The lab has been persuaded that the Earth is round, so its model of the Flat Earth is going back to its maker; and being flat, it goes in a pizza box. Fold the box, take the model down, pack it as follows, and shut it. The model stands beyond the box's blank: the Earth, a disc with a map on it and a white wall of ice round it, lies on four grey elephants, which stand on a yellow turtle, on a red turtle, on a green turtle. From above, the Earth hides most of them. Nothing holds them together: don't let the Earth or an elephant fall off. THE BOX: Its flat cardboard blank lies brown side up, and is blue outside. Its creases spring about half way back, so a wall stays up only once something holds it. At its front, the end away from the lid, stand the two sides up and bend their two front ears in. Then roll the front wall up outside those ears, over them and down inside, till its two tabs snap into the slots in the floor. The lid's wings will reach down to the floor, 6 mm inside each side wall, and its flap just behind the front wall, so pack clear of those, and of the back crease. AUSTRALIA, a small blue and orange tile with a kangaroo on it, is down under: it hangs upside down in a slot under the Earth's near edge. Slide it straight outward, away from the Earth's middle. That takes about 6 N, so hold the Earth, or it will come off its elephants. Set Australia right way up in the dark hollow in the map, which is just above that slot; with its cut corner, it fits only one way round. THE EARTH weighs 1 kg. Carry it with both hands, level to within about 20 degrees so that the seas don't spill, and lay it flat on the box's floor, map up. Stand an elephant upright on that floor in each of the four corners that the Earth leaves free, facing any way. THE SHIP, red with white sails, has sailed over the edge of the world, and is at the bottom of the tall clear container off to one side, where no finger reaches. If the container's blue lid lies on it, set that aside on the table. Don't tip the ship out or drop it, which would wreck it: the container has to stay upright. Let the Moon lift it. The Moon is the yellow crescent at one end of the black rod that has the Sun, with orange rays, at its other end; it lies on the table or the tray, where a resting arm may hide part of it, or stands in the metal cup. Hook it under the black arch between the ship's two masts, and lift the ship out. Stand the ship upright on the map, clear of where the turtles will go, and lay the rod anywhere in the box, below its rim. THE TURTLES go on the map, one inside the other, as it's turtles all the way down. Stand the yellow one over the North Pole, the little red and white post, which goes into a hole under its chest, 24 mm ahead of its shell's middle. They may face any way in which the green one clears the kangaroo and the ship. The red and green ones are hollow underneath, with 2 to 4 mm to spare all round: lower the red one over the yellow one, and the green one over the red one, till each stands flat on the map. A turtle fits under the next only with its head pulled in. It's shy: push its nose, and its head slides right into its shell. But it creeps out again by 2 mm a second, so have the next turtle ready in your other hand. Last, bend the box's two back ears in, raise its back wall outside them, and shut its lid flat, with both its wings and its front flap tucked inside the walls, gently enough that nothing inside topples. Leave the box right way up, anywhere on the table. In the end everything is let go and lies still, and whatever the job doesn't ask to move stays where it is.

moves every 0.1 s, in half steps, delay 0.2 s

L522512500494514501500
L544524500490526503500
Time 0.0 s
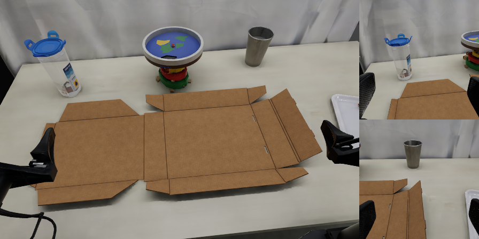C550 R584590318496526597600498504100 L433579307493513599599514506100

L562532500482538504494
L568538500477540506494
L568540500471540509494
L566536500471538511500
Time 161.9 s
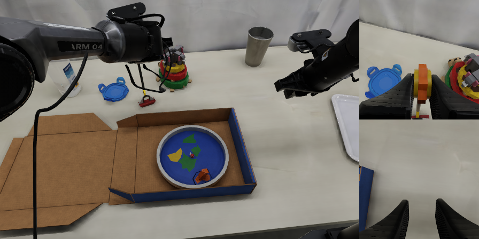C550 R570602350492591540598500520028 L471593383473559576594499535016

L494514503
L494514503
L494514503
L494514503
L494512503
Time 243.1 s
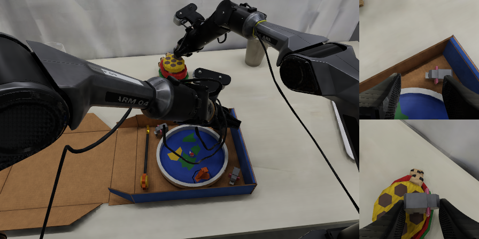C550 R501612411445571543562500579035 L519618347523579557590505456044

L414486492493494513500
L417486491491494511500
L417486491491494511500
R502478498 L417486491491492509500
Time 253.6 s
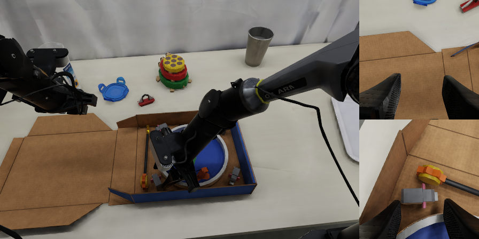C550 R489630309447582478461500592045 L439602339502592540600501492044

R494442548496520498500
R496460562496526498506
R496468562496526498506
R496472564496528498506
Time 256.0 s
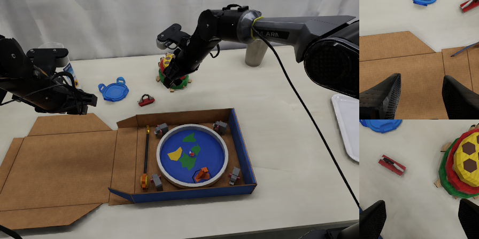C550 R497614382459586531560500580078 L439602339502592540600501492044

R492488543505520507500
R490490543505518507500
R490490543505518507500
R491490535503514506500
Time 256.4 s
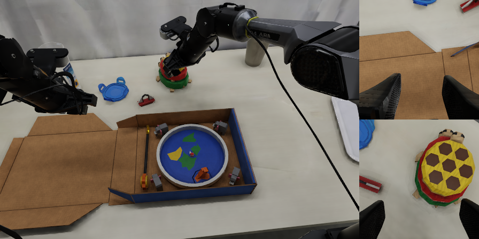C550 R499614392463585538571500570079 L439602339502592540600501492044

R492490527504512504506
R490490521504510504506
R488488519504508504500
R488488517504508504500
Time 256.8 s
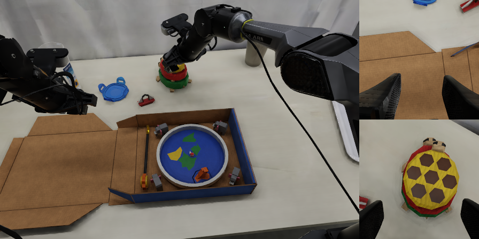C550 R499615398465583543577500563083 L439602339502592540600501492044

R488488517504506504500
R488488517504506504500
R489488515504506504500
R487486509504504504500
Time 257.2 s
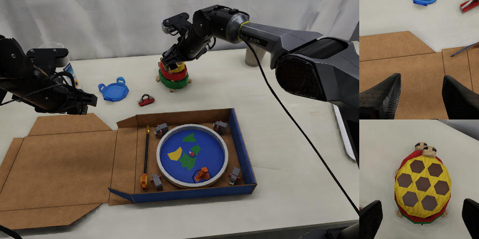C550 R500616402467583546581500559085 L439602339502592540600501492044

R488486503
R486484501
R486482499
R484482499
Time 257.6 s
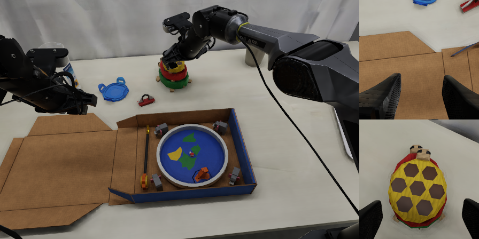C550 R500616403468582547582500557085 L439602339502592540600501492044

R484484499
R486484501
R490488499
R492492497
R492498495
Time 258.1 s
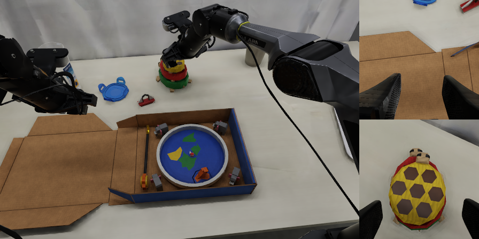C550 R500615403467582548582500557085 L439602339502592540600501492044

R494498497
R496498498
hold
hold
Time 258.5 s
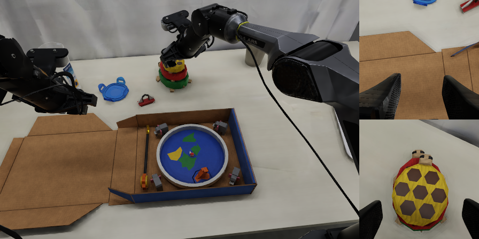C550 R499614403467581548582500557085 L439602339502592540600501492044

hold
R493502505500510502500
R485506511500520502500
R483512515500528502500
R485522513496530500500
R493534509496522498500
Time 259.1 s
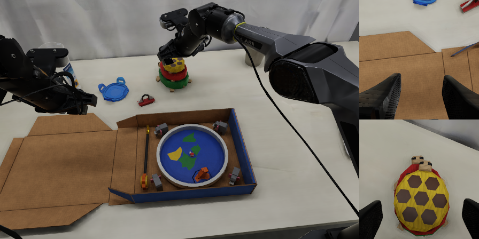C550 R496613405469580552586501550085 L439602339502592540600501492044

R501540508496512496500
R505542509496506496500
R507542511
R507530509
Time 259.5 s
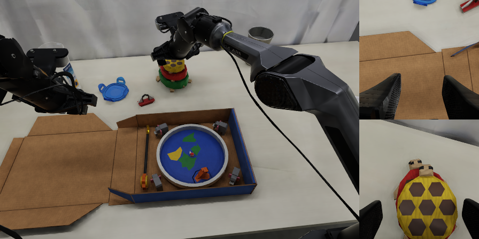C550 R495617406474580553591502542085 L439602339502592540600501492044

R510520505
R510512505
R512508503
R512508503
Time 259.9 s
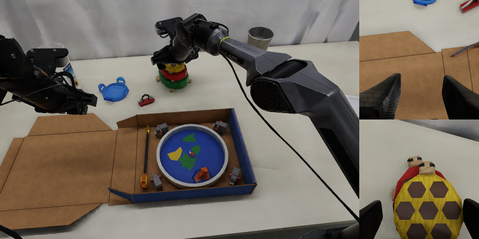C550 R494620407474581553591501542085 L439602339502592540600501492044

R510510503
R508508501498500496494
R508508501498500498494
R507484495500500498488
R505458488500500500488
R506440478500496498488
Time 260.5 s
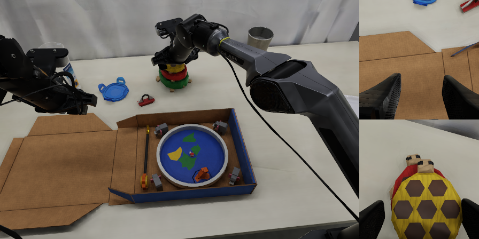C550 R495621407475581552591501542076 L439602339502592540600501492044

R506426472500492498488
R508444461497480494494
R508466451493468491494
R507486440491460489494
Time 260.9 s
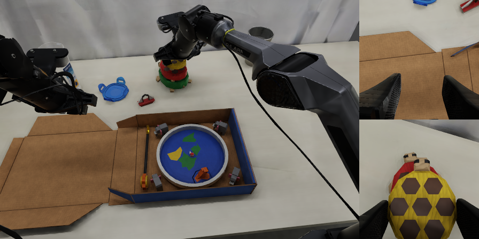C550 R498615404477583551590499543070 L439602339502592540600501492044

R508494432489456489504
R508492432491454489500
R508488432495452491500
R508488430494452495500
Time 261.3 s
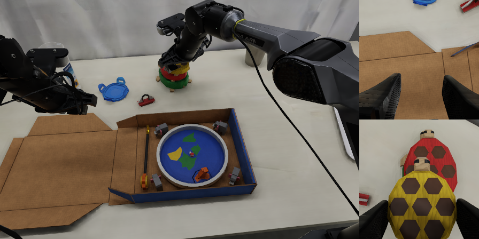C550 R500614394473588540579496561070 L439602339502592540600501492044

R508488428494452497500
R506488430496452500500
R506488428498450502500
R507488426500450504500
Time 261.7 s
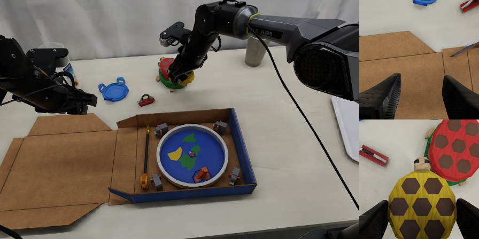C550 R503615382469591526560497580070 L439602339502592540600501492044

R509490426501450506500
R509490426501452510500
R509490426503452512500
R506490430505456512500
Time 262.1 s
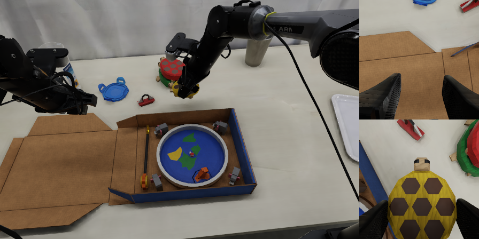C550 R506615368463592512532501595070 L439602339502592540600501492044

R506490436505460512500
R506492436505462512500
R508496432505460514500
R508498434505464514500
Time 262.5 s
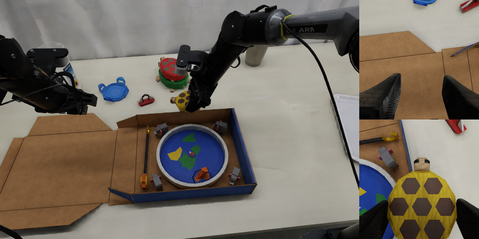C550 R508616356457590501509502600070 L439602339502592540600501492044

R505500438505468514500
R505510440505468514500
R508520436503468516500
R508526434501468516500
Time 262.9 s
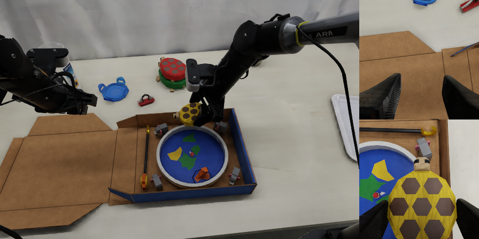C550 R511617346452588493490502600070 L439602339502592540600501492044

R507524440501472514500
R504516454501480512500
R501516468503486510500
R500518476501490508500
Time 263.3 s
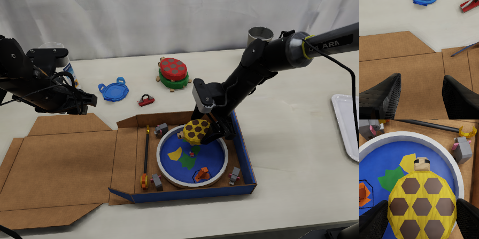C550 R513622335449584484473502596070 L439602339502592540600501492044

R500518482501494508500
R499516486499496506500
R497518490
R497520494
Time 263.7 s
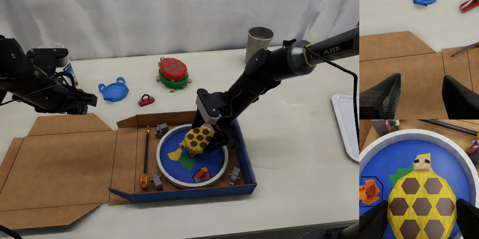C550 R514625331447583482467500594070 L439602339502592540600501492044

R496520496498500500500
R496520496
R495520493498502498500
R494516495
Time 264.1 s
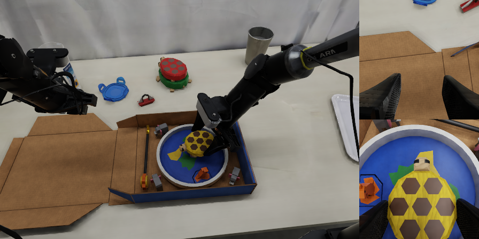C550 R514628331447583481466500594070 L439602339502592540600501492044

R495512493
R495506491
R495504491
R495504491
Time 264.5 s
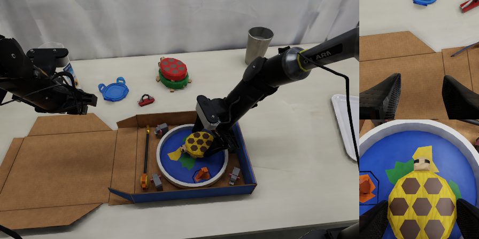C550 R514630332448583482467500594070 L439602339502592540600501492044

R495504491
R495502491
R496502496
hold
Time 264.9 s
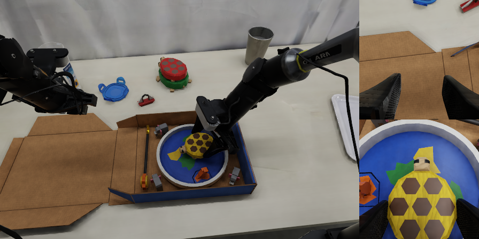C550 R514630331448583482467500595070 L439602339502592540600501492044

hold
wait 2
R503494494505490492508
R505488488509480485500
R505494490507484487500
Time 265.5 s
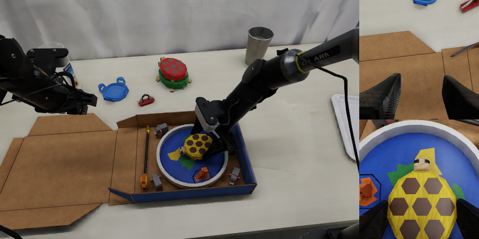C550 R513630330448583481467501594070 L439602339502592540600501492044

R502496498507490493500
R500496502
R500494504
R500498504
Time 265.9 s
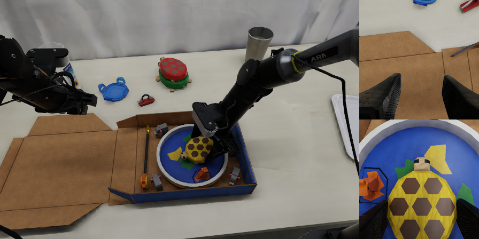C550 R514631329454587480460501592070 L439602339502592540600501492044

R501502506
R501508506
R501510506
R502514504
R502514504
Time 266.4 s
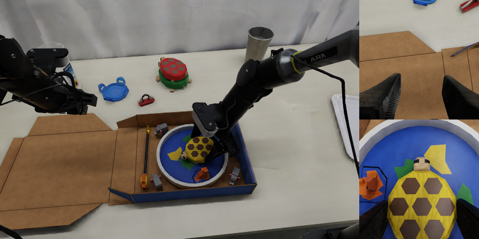C550 R514631329455587480459500591070 L439602339502592540600501492044

R502512504
R504512504
R504510502
R504510502
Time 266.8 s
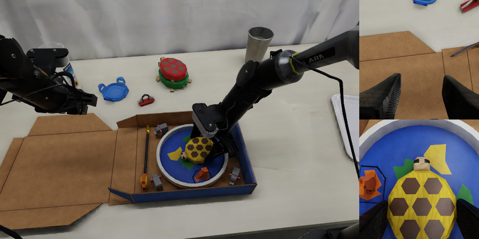C550 R514632329454587480459499591070 L439602339502592540600501492044

R504510502500502498514
R504510502500502498511
R504506500498502498505
hold
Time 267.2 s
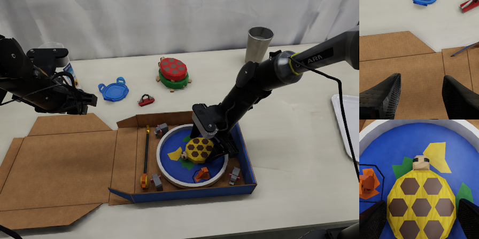C550 R514633329454587481459499591078 L439602339502592540600501492044

hold
hold
hold
hold
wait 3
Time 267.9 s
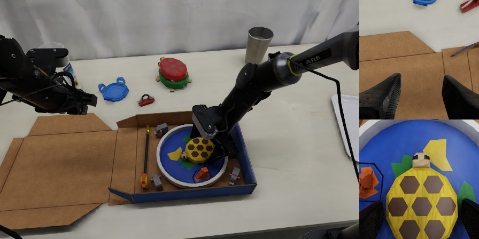C550 R514634329455587480460500591081 L439602339502592540600501492044

hold
hold
hold
hold
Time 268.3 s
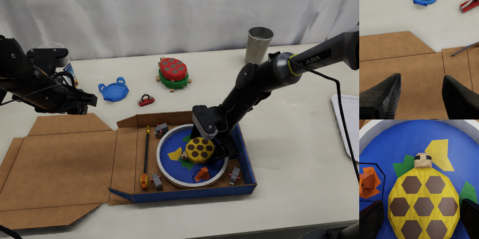C550 R514634329455587480459500591081 L439602339502592540600501492044

R498488502
R498478502
R498468502
R498464504
R497448506
R497434510502504500500
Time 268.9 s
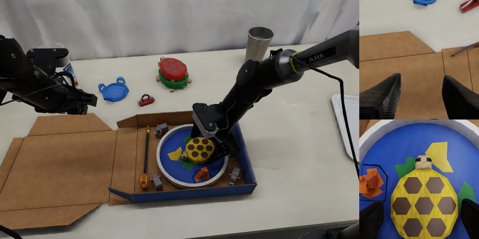C550 R515631329455587479459501591081 L439602339502592540600501492044

R491438533504516498500
R485452557507528495500
R484468569507534493500
R484476571507536493500
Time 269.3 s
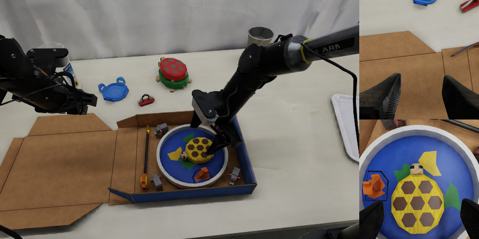C550 R514622332455588482463500593081 L439602339502592540600501492044

R481482575507538495500
R479488582505542494500
R479494580504542496505
R481498579504540496505
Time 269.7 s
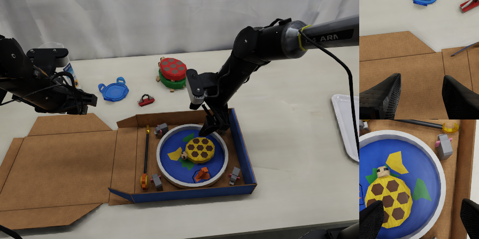C550 R511618343457590493482499598081 L439602339502592540600501492044

R479500580506542499500
R476500588506544499500
R476500594506548501500
R476498594508550503500
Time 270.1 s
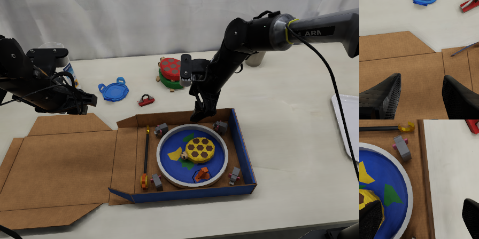C550 R509617355459591503505498600085 L439602339502592540600501492044

R476498594507550507505
R476498594507550507505
R473500596509550509500
R475502596509550511500
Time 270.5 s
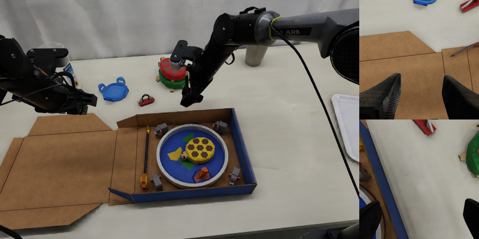C550 R506618369462591516531497595089 L439602339502592540600501492044

R473502596511548515500
R474500592511546515500
R480498566509532513500
R483496561509530513505
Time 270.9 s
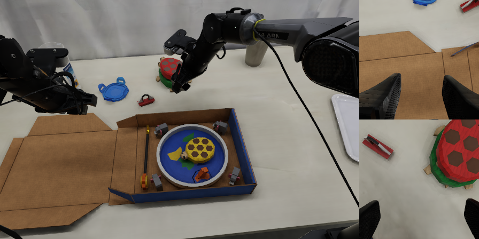C550 R502619385464589530559496581090 L439602339502592540600501492044

R483496557509526513505
R483496559511526513500
R486496547509520511500
R486496541509518511500
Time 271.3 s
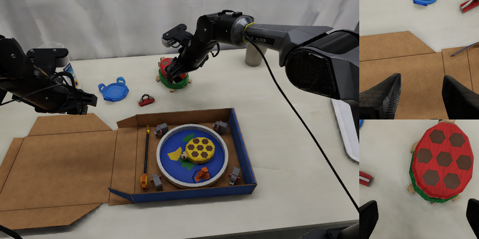C550 R501620392466587536570498572094 L439602339502592540600501492044

R487498537509514509500
R487498533509512509500
R487496531507510509500
R487496529507510509500
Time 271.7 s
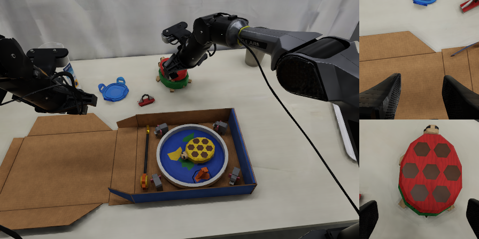C550 R500621398467585541577499564094 L439602339502592540600501492044

R489494529507510509500
R492496527507510507500
R492496523508508505500
R492494517508504505500
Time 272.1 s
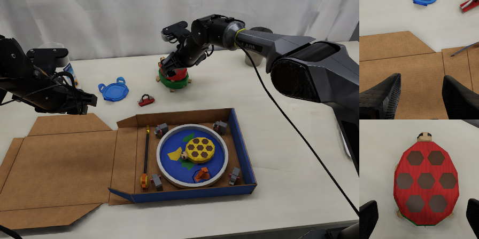C550 R499622401467583544580501560094 L439602339502592540600501492044

R493492511508500505500
R491492509506500505500
R491492509506500503500
R493494507506500503500
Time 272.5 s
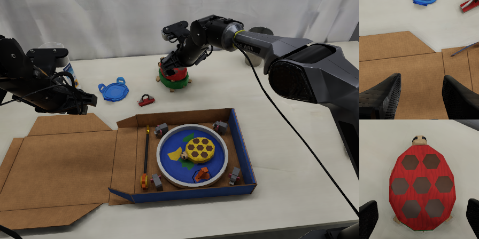C550 R499622402467583545582501557094 L439602339502592540600501492044

R493494507506498503500
R493496505
hold
hold
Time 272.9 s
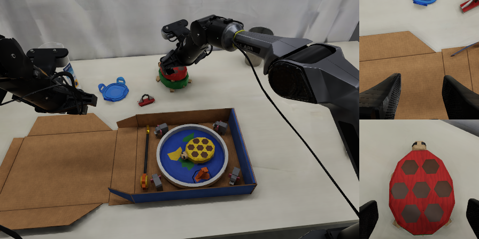C550 R498621403467581547582500557094 L439602339502592540600501492044

hold
R495508506
R493514513
R490518517500496500500
R493518515
